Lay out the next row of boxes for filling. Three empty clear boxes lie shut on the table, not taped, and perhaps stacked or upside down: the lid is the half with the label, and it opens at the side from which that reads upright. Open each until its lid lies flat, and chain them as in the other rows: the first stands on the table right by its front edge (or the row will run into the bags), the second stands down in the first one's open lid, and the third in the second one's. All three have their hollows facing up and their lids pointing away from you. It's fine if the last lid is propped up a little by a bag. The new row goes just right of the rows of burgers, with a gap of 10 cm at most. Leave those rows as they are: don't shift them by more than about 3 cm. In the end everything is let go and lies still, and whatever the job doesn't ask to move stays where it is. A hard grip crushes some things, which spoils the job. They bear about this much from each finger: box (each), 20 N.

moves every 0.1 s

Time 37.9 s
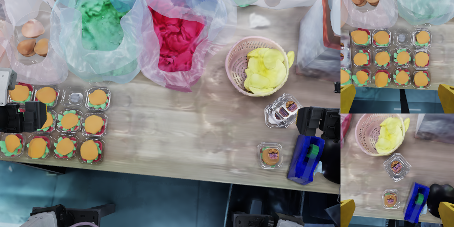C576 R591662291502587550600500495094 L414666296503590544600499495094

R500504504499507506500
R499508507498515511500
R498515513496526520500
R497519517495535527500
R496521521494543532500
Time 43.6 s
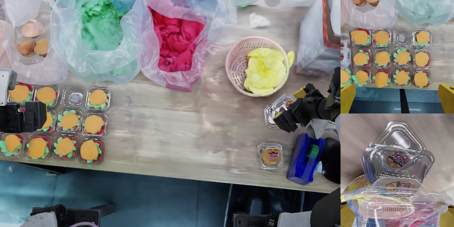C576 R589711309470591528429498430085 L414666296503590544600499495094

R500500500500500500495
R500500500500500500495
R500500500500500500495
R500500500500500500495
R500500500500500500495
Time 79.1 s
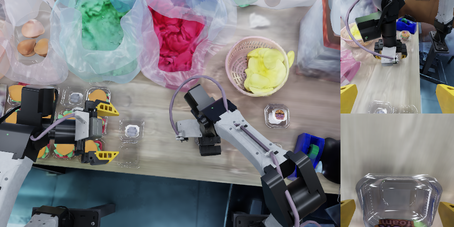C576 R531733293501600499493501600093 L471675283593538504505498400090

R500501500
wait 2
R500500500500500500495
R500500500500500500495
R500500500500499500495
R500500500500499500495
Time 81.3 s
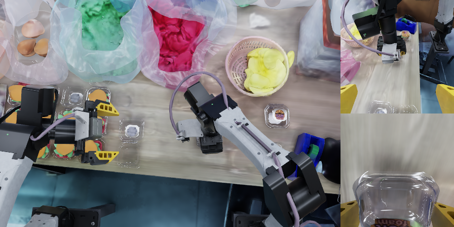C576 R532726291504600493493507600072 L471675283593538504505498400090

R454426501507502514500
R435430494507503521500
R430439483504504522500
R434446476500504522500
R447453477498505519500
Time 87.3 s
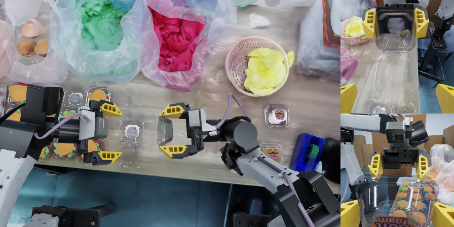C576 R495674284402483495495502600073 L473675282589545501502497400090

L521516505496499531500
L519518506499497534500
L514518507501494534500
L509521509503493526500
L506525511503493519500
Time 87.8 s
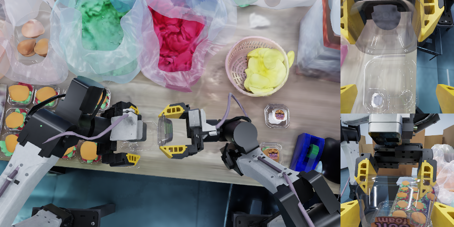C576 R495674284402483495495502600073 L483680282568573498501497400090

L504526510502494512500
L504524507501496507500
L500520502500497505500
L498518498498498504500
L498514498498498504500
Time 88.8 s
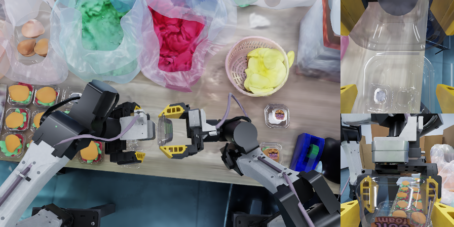C576 R495674284402483495495502600073 L484687284562578503506499400090

hold
hold
hold
hold
L500500500500501500495
L500500500500501500495
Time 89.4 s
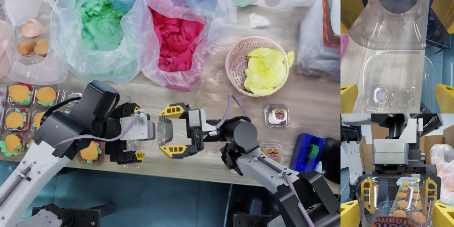C576 R495674284402483495495502600073 L484687284562579503506499400086

L500500500500500500494
L500499500500500499494
L500499500500500499494
L500500500500500500494
L500500500500500500494
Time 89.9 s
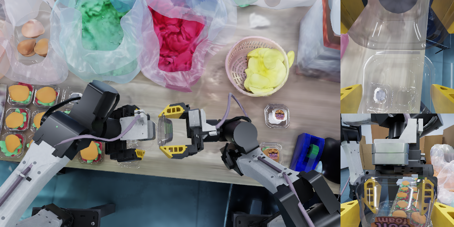C576 R495674284402483495495502600073 L484687284562579503506499400075

L500500500500500500494
L500499500500500500494
L500499500500500500494
L500500500500500500494
L500500500500500500494
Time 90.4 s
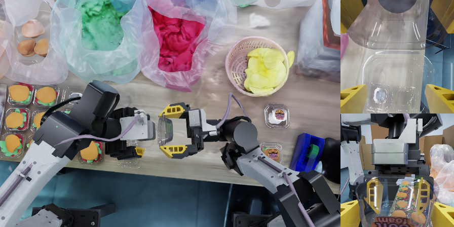C576 R496674284402483495495502600073 L484687284562579503506499400064

L500500500500500500494
L500500500500500500494
L500500500500500500495
hold
hold
L500500500500500500507
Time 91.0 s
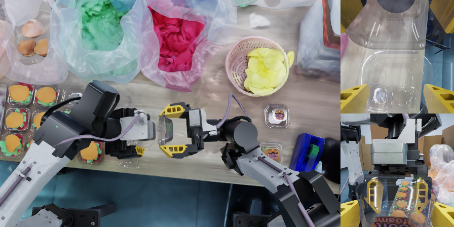C576 R496674284402483496495502600073 L484687284562579503506499400062

hold
hold
hold
R500495499 L501497499500500496500
R501491499499500501500 L501494499501500492500
R501483498500500503500 L503489497501501485500
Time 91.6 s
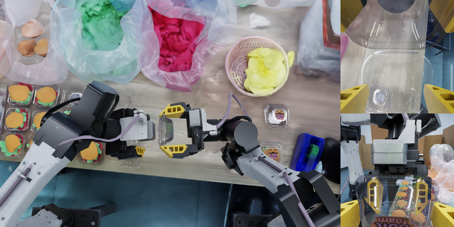C576 R496674284402483495495502600073 L485688283564576503506499400062

R502475497499500505500 L504483495502501480500
R503466497499500506500 L506475494502501474500
R503461496498500507500 L507471493502501470500
R502456496497500508500 L508467493501501467500
R501454496496500509500 L509465492500501466500
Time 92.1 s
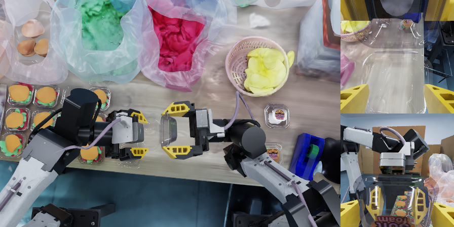C576 R498663283403476496496498600073 L488681283588548506505503400062

R501454497495499509500 L509464491499501465500
R500455496494498508500 L507464489497502466500
R499459496492498507500 L506466488494502468500
R499462496491498507500 L505469488492503471500
R499467497490498506500 L505473489490503475500
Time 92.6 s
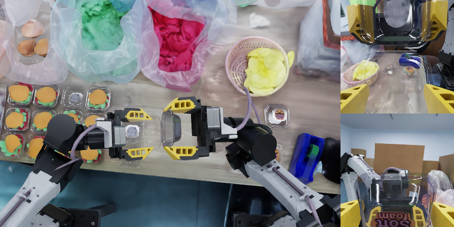C576 R499647280406465495497493600073 L492666281600499507507510401062

R499471499490498505500 L507477493489503477500
R499476501491498504500 L508483496488502482500
R498481503492499503500 L507486498489502485500
R497486503493499502500 L505491499491502491500
R497490502495499501500 L504495499492502496500
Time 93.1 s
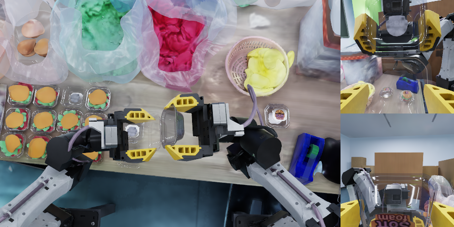C576 R500640280408460497497499600073 L494660280597478505506503400062

R497493501497499501500 L503497498494501498500
R497494499 L503497498496501499500
R496494499 L503497498497501499500
R496494499 L502497497
R496495498 L502497497
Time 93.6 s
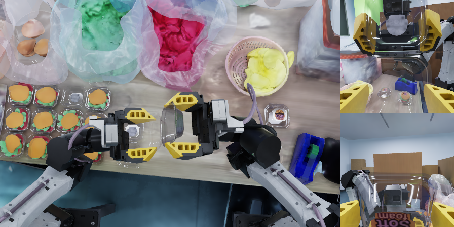C576 R500639281408460498497503600073 L494660280597477506507500400062

R497496497 L502498497
R498497497 L501499498
R498498498
R499499498
R499499498
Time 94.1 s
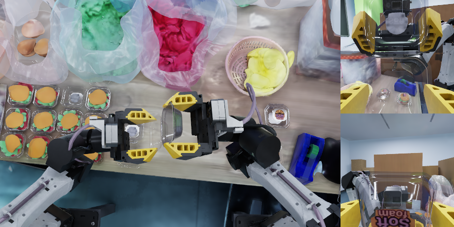C576 R499639280409460498496502600073 L494659280597476507506499400062

hold
hold
R499500499500499500522
R500500499500499500522
R502500504500501500510 L499500502
R503500507 L498499505
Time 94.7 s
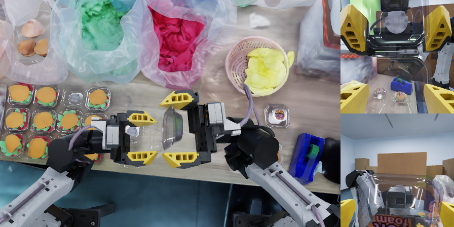C576 R498639278408461494493501600093 L495660278597477503503498400062

R503500507 L498499505502497499500
R503500506 L498499505
R514502506499502497500 L499499504
R526504507500502493500 L499499504
R526505508501502489500 L499499504
R521504503502501486500 L499499503
R521503503504501484500 L501502511496495502500
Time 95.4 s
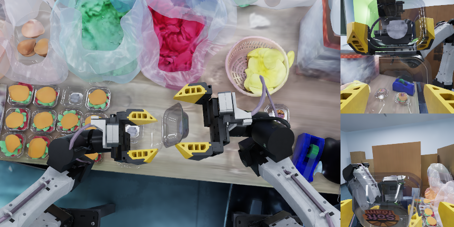C576 R505642284404473499497509600093 L495660280597477506506496400062

R526499503508501483500 L501503520492491503500
R534494497510500484500 L499505532488483505500
R538489488513497485500 L497500540488477506500
R537492500509505489500 L491501542489472509500
R533497516505514493500 L486502543490470511500
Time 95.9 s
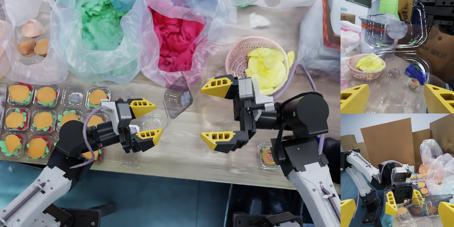C576 R519643288400496507506518598093 L495672293595500532531473409062

R530510534500524494500 L480506536492470514500
R529518548495531493500 L476509531493471517500
R533524552494536491500 L471510523494473520500
R538527554493538489500 L467510518495475522500
R544534550491538487500 L463510511496477523500
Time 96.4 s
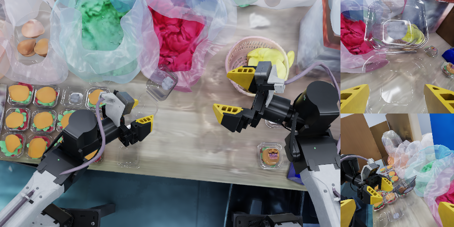C576 R532654305411512544545533583093 L484686302572539557569472433062

R549537546490537485500 L461510506495479524500
R555541539489536482500 L463514502493480524500
R558543533488534480500 L465516500491480523500
R562543523488532478500 L473524500487478521500
R564543516487530477500 L480533502483475518500
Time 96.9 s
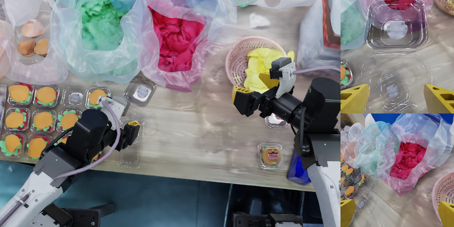C576 R553674315443544569582535545093 L470701299537573558589491455062

R565542506486528476500 L491542504482471513500
R566541500485527475500 L497545505484468509500
R566539491484524474500 L501536504489470506500
R567538486482522473500 L500528503493472504500
R562539485479518475500 L500510505499480501500
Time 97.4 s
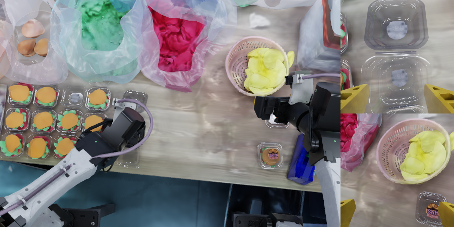C576 R576693310483576563598516508093 L469721298506588546599501484062

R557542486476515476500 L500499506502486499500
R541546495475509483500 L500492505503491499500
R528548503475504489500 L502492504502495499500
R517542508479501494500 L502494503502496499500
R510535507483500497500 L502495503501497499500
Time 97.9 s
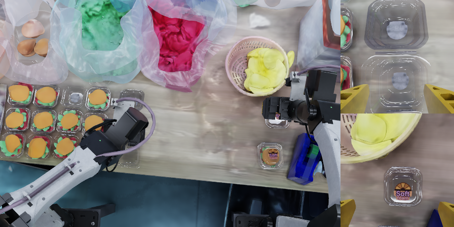C576 R588713309499595531600502496093 L469720299503588548600501492062

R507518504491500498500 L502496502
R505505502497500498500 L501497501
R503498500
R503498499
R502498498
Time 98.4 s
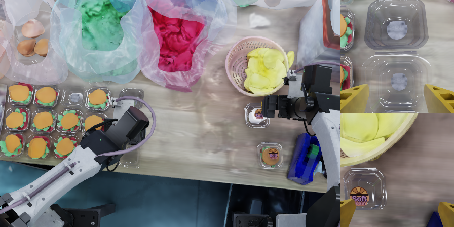C576 R589716310501597526600501495093 L469720299503587549600500494062

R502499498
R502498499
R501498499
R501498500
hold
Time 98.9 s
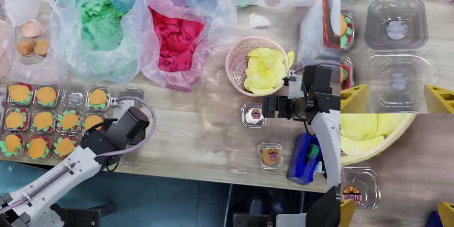C576 R589716310501597525600500496093 L469720299502587549600500494062

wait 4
R489501500502500500500 L502510498499500500500
R477503501 L504519496497500500500
R461506499504500500500 L503524496497500500500
R447511495505500501500 L500526494496500500500
R455526490503501502500 L497525492496500500500
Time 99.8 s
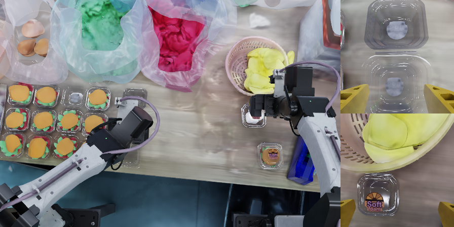C576 R578717313501594533600499500093 L472723300503587549600500494062

R468539489501503502500 L495526490496500501500
R485545488498504501500 L495521490496500501500
R492545486496504500500 L495516490496500501500
R496541486494503500500 L496513491497500500500
R496539485493502500500 L496512491497500500500
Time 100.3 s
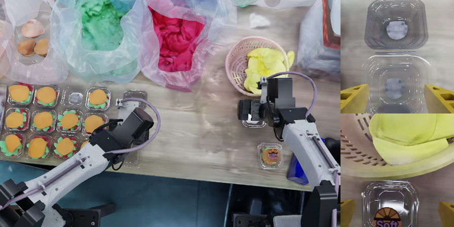C576 R573727313501593537600500497093 L472726300502588548600501494062

R495529487494501500500 L496512491497500500500
R495522487495501500500 L495512490497500500500
R495518488496500500500 L497509492
R495517489496500500500 L499505496
R495516489496500500500 L501501499
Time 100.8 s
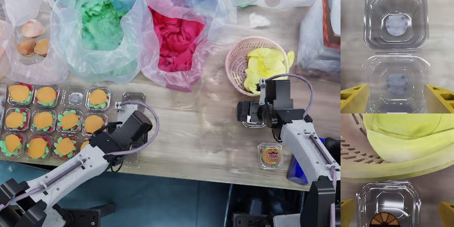C576 R573730312501593536600500496093 L470729298502589546600501494062

R494516489496500500500
R496514490496500500500
R498509494
R499504498
hold
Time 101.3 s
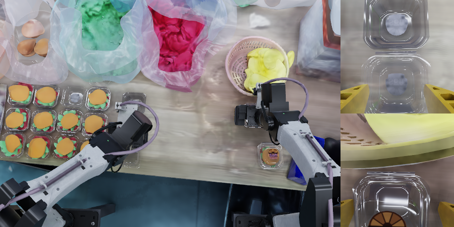C576 R572733309501594533600500496093 L470729298502589546600501494062

hold
hold
hold
R500500500500500500495 L500500500500500500529
R500500500500500500495 L500500500500500500529
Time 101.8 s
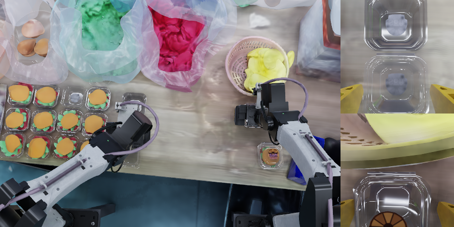C576 R572733309501594533600500496090 L470729298502589546600500494083

R500500500500500500495 L499500500500500500514
R500500500500500500495
R500500500500500500495
R500500500500500500495
R500500500500500500495
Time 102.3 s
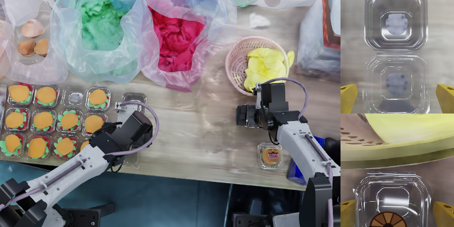C576 R572733309501594533600500496081 L470730298502589546600501494090

R500500500500500500495
R500500500500500500495
R500500500500500500495
R500500500500500500495
R500500500500500500495
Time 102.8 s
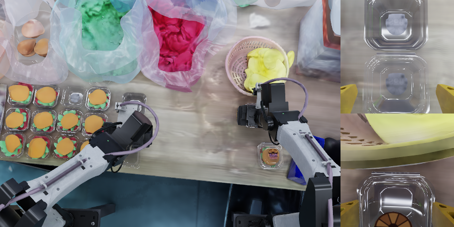C576 R572733309501594533600500496073 L470730298502589545600501494090

R500500500500500500495
hold
hold
R501486495500500500508 L501485498
R501472490 L502471495
R488459486498509502500 L503452491498507498500
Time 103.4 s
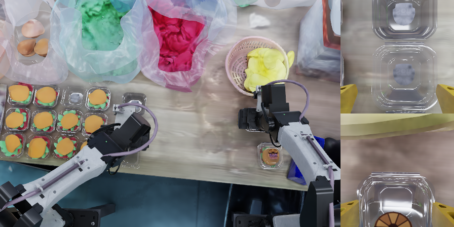C576 R572732304502597526600499495073 L467728294499591541600504493090

R474447491499519503500 L510436494497514493500
R458453502501532503500 L514443494495528487500
R451465507502542502500 L515459494492541483500
R449478503503548500500 L513468490493550481500
R450488498503552498500 L517466486497556477500
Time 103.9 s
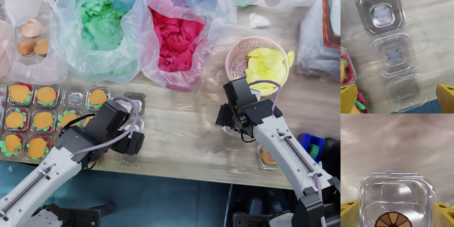C576 R552722300511598516593496463073 L467713290524594525591487461090

R451489494507553496500 L521452486507558470500
R451487494512554495500 L523442488515558465500
R458499495515548495500 L521433488525555463500
R464512497517542496500 L518427488532552461500
R482520500513530497500 L514425488536545462500
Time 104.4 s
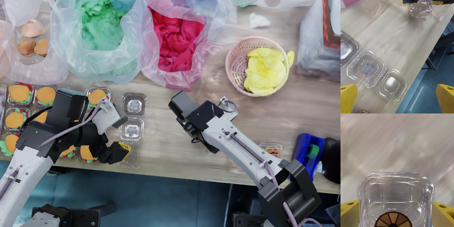C576 R533726293528595513562492422073 L469697286568573509544470415090

R493522505510520499500 L511424490539539463500
R501517508508512500500 L508432491537531468500
R507518502503506498500 L505439492534524472500
R507512500501503498500 L505454495525516480500
R506505501 L504466497517510487500
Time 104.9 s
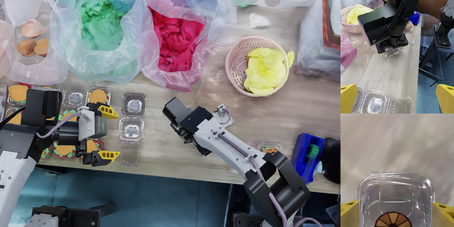C576 R531733294529594515552498414073 L470681283589544505509492401090

R505500502 L504475499510506492500
R504499503 L502479500507504494500
R504499503 L501481501506503495500
R504499503 L501483502505502495500
R504499502 L501487502504501496500
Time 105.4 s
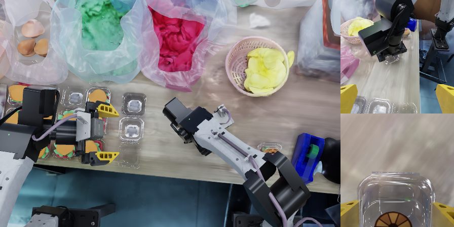C576 R531733294529594516551498414073 L471676283592539504505497400090

R503499502 L501493500
R502499501 L500496501
L500497501
hold
hold
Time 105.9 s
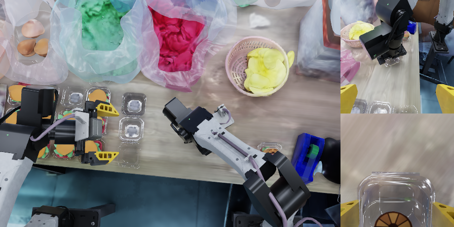C576 R531733295530594516552499414073 L471675283593537504505499400090

hold
hold
hold
hold
R500500501500501500521
R500500500500500500521
